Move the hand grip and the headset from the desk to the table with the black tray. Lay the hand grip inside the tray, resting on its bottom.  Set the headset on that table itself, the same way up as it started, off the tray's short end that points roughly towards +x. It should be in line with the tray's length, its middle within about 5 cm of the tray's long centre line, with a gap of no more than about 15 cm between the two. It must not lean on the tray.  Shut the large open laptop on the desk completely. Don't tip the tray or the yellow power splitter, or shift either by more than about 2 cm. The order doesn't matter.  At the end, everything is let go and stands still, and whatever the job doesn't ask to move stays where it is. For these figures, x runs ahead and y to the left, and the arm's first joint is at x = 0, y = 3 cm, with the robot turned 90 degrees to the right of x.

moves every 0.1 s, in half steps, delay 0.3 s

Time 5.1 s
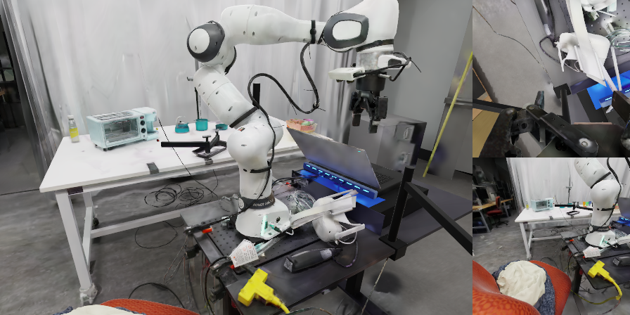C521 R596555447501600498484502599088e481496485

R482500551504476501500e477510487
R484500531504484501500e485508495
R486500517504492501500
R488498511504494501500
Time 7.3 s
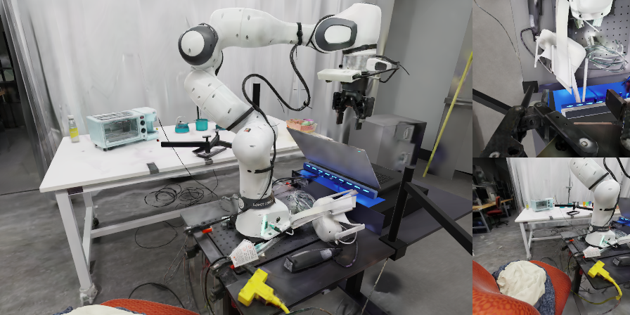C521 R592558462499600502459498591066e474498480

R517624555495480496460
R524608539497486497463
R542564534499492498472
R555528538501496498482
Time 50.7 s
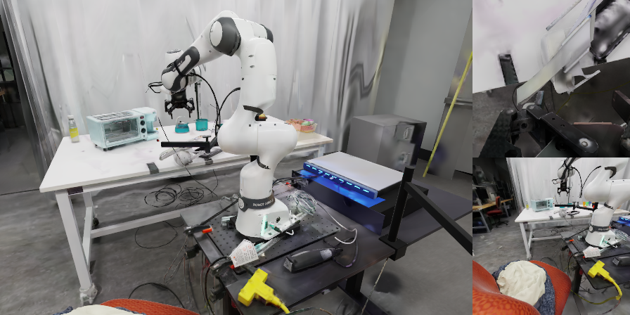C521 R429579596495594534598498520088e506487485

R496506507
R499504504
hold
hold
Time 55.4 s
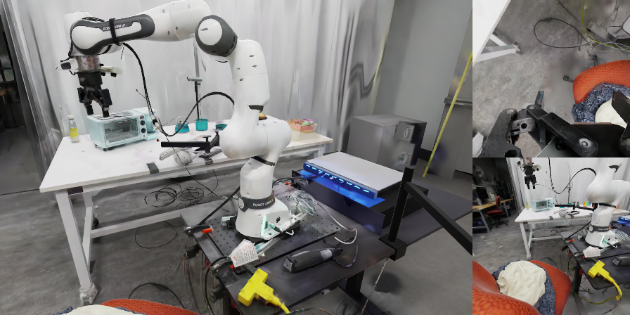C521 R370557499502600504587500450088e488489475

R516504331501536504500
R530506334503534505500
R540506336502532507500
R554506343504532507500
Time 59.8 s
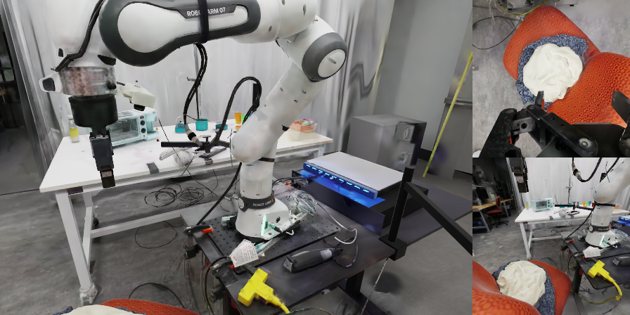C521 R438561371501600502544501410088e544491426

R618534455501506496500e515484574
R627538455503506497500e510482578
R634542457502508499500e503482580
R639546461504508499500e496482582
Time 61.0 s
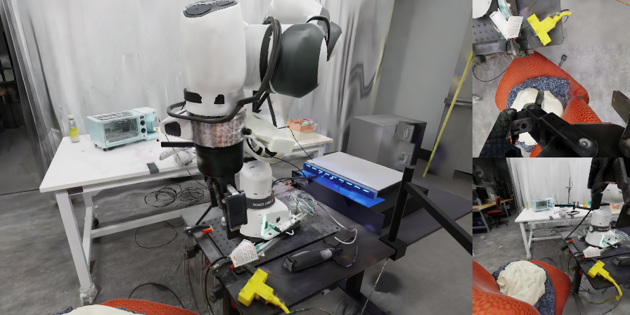C521 R501575354503599515536513408088e543485453

R658576552509504513500e450488533
R652576563506502514500e451490525
R645578574505502516500e453490517
R636578583505500518500e457492510
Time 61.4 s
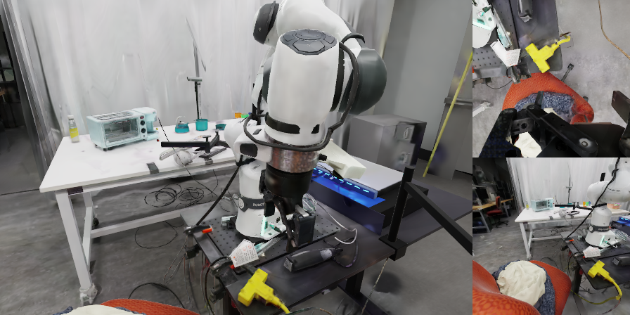C521 R527584359498597523533522408088e538484458

R625576591502500520500e461494503
R612576597500500521500e465494500
R601574602498498520500e470496495
R589572605498498520500e475496492
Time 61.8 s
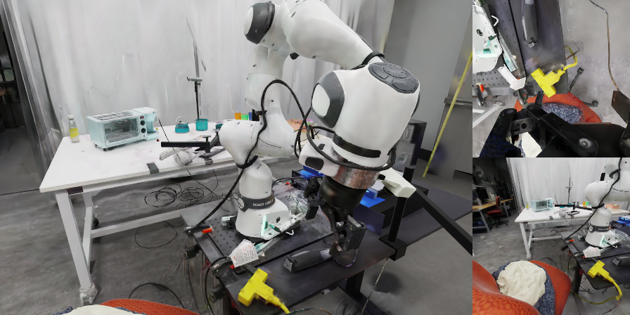C521 R547592369489596527531529409088e533483460

R577568605496498520500e480496490
R565566603494496519500e485498489
R552562602492496519500e488498490
R544560597490496518500e492498491
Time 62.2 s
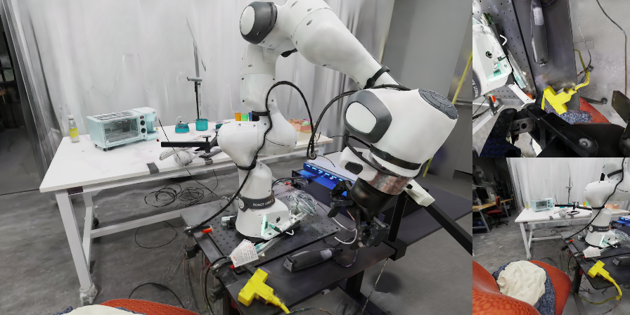C521 R563601384476593527528533410088e529482459

R535556592489496515500e494500494
R526552585490496514500e495500494
R518546577488496511500e497500497
R511542568489496507500e497500497
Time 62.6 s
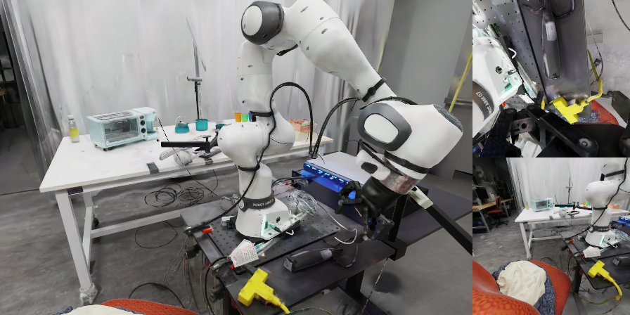C521 R572608398465590524526534409088e528482457

R505538558492496506500e496500499
R502532549493496504500e496500501
R499528537495496503500e498500501
R496522526e495500503
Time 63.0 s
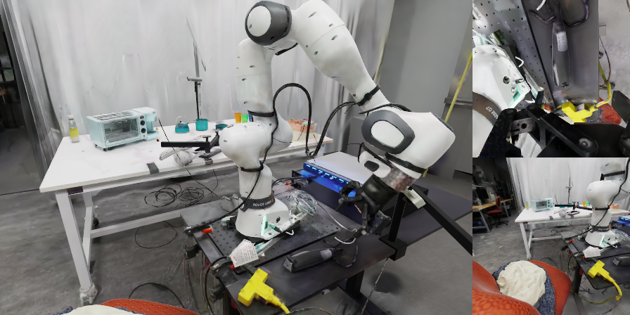C521 R576614410456588518525531408088e529482455

R495518517e494500505
R495516511
R494514506
R494514506
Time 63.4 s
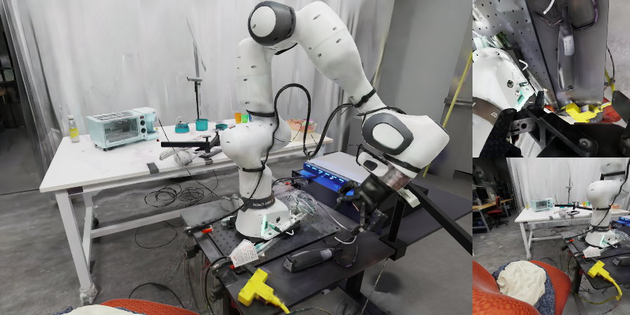C521 R577616414453587515525530408088e530482455

R494514506
R493512508
R496506507
R498500506
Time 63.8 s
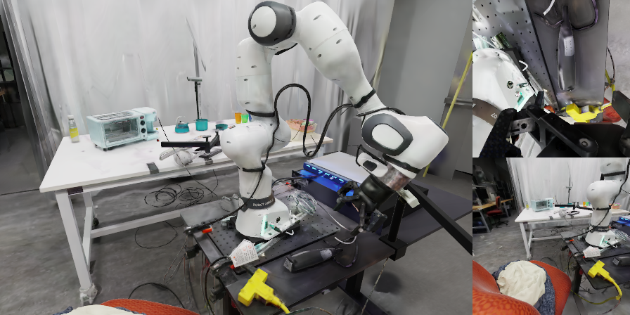C521 R577617415454587515525529408088e530482455

R499496502
R500494500
R500494500
R500496500
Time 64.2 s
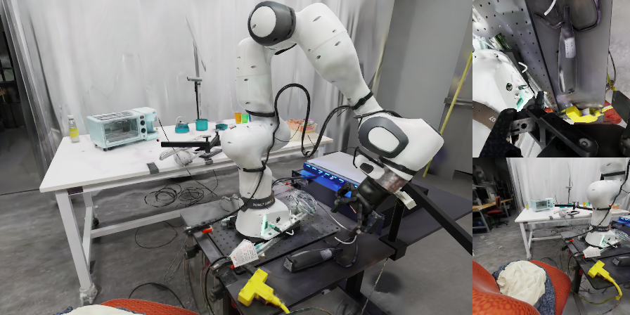C521 R576618415454588515526529408088e529482455

R499496502
hold
hold
hold
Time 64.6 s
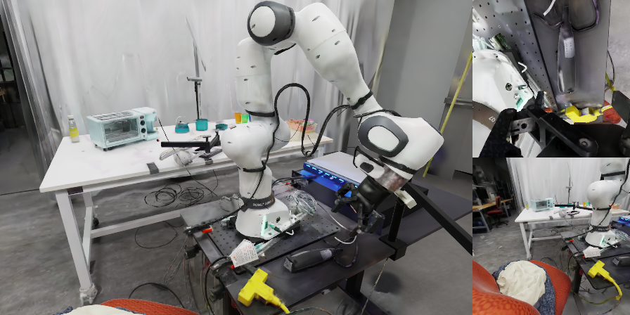C521 R576618415455588514526529408088e529482455

hold
hold
hold
hold
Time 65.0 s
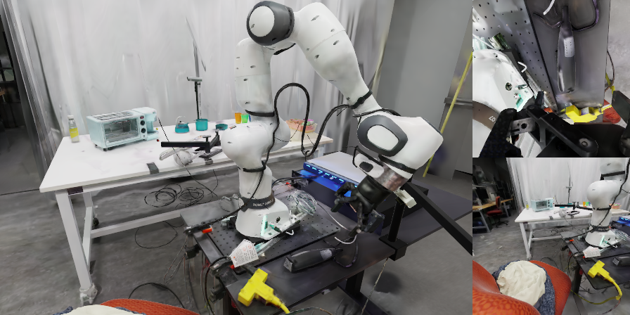C521 R576617415455588514526528408088e529482456

hold
hold
R491516501501500498487
R480532504502502494487
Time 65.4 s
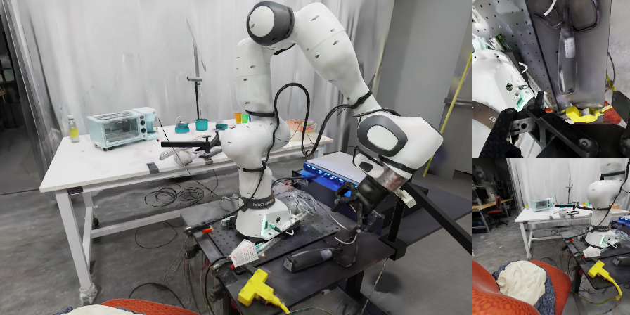C521 R576617415455588515526529408088e529482456

R458564506504502487489
R439590507508502481500
R424612508508502480500
R415626510508502480500
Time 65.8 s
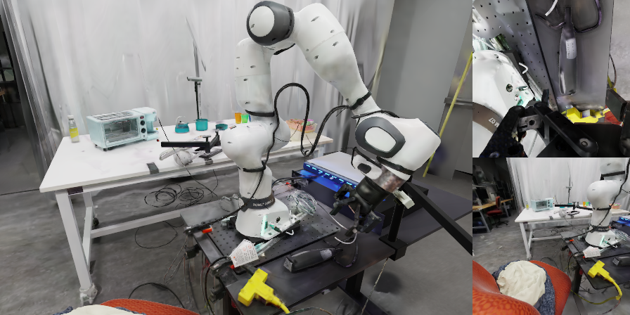C521 R575621417457589516527529408074e529482455

R428626516507502485500
R442622520507502490500
R461604517506500495500
R473590513
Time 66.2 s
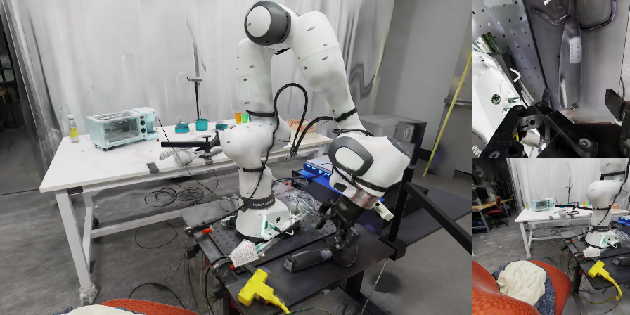C521 R565634418466592518529529409075e529482453

R483576509
R487566509
R492548506
R497534503
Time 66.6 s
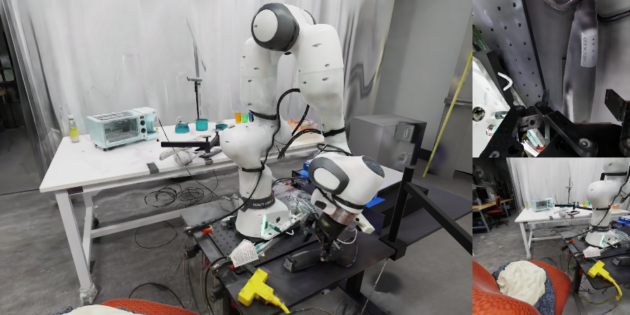C521 R558649421469593520531530410075e534484441

R502522501
R503514497
R504512495
R504512493
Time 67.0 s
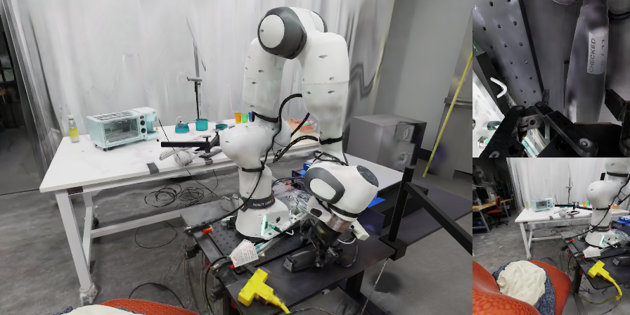C521 R556654422469593521531531410075e537486435

R504510495
R503510497
R502506499
R502504499
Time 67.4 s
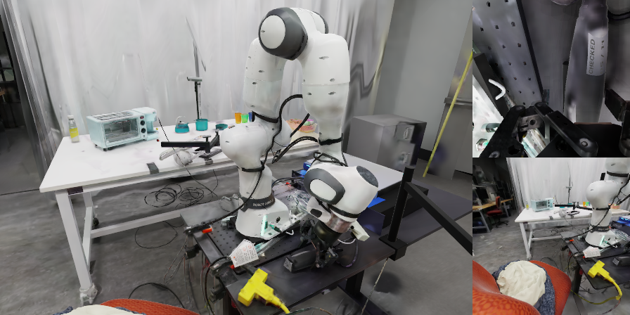C521 R557654422469593520531530410075e538487433

hold
hold
hold
hold
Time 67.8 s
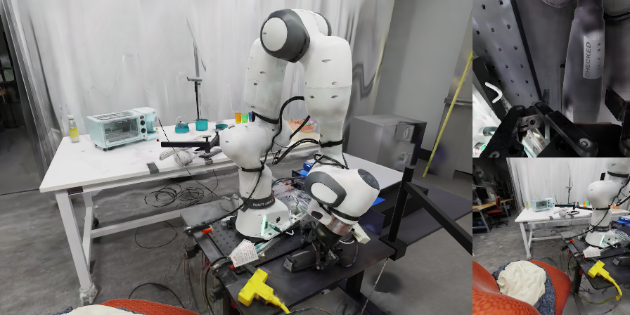C521 R557655421469592521530531410075e539488431

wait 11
R498496501500500500460
R498498501500500500460
R498498501500500500460
R497498503500500500460
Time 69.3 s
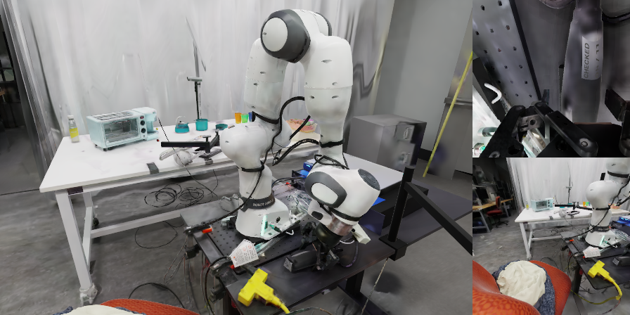C521 R557655421469593521530531410072e539488431

R497500503500500500460
R497500503500500500460
R499500502500500500460
R500500500500500500460
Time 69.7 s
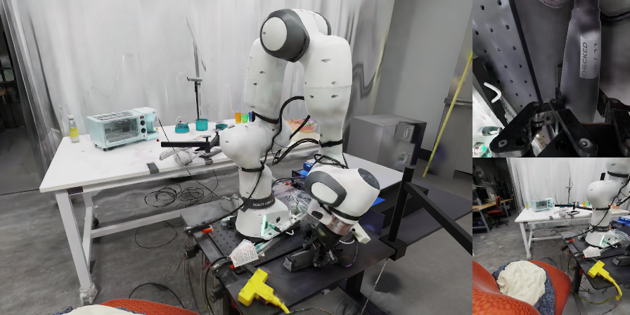C521 R557655421469593521530530409046e538488432

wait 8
R504480495
R507460492
R508426480
R507398471
R503360449
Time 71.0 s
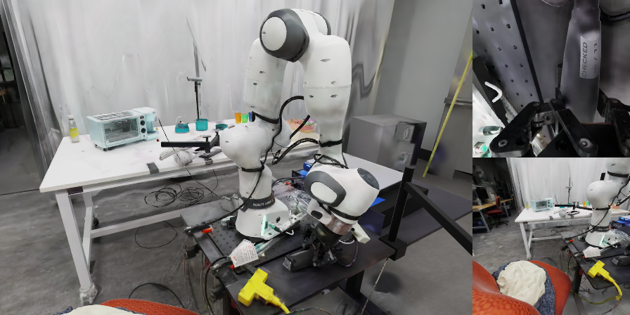C521 R557654421469593521529530409046e537487435

R500334431
R478326408498502499490
R457330388496506499490
R428354373494510498490
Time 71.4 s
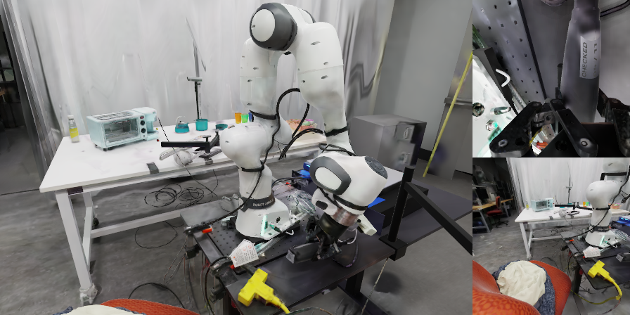C521 R558640415468592521529530409046e529483448

R406376364494512498490
R387400357494514500490
R379414354494514500490
R372424356494514500490
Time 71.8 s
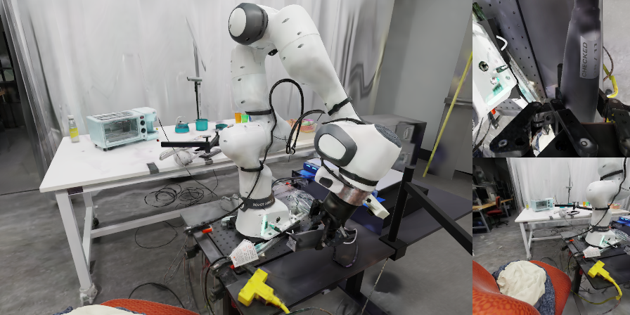C521 R553620400470594517526525407046e520481464

R367428361494514500490
R355434372496512501490
R345440379496510501490
R332450392498508501490
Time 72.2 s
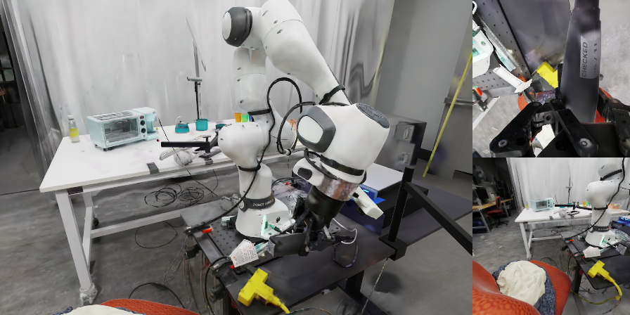C521 R535608379472595512518518403046e517482467

R324458400498506499490
R316466412499504498490
R309474419497502497490
R302482431497500497490
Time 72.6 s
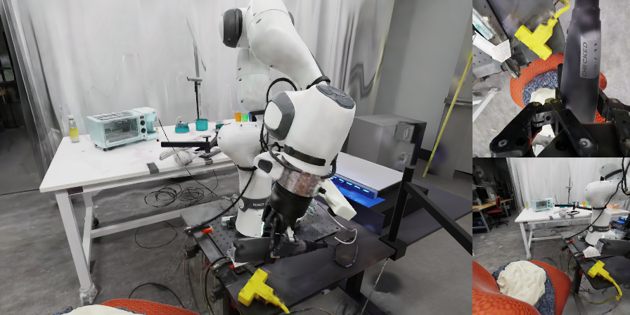C521 R512598364474596508512512401046e516482465

R297486440497498497490
R293490451497496497490
R291492457497496497490
R289492467499496498490
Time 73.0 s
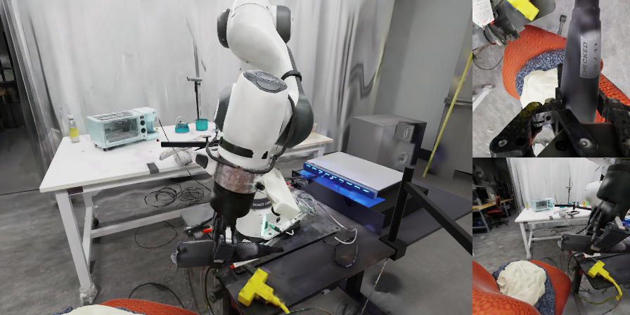C521 R485593355477597505510507401046e513481461

R288494475499496498490
R290492484
R289492492499496496490
R291490507
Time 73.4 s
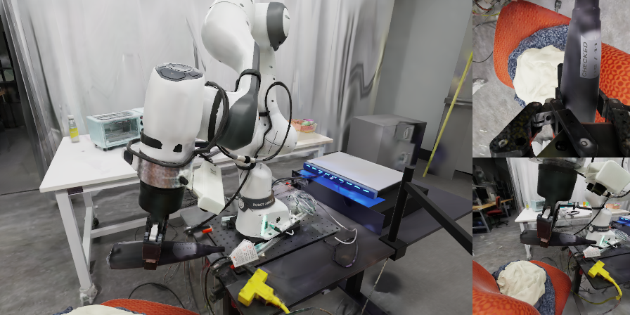C521 R456591353479598501510503401046e510482455

R291488520
R299484541504498499490
R304480559506500500490
R318476582508502500490
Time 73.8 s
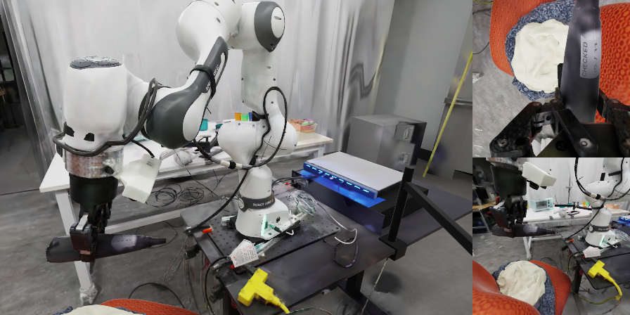C521 R423588357482598499511501401046e505483446

R330472603513502500490
R353472605513502498490
R369474600513502498490
R396480575511500497490
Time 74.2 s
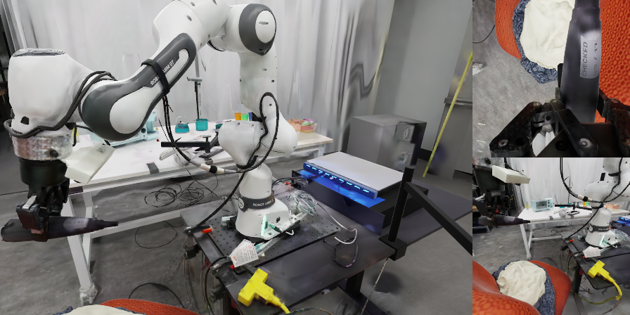C521 R397584370481598500509502400046e500484441

R419486553511500497490
R447494523509498497490
R467500505507498496490
R479504494507498496490
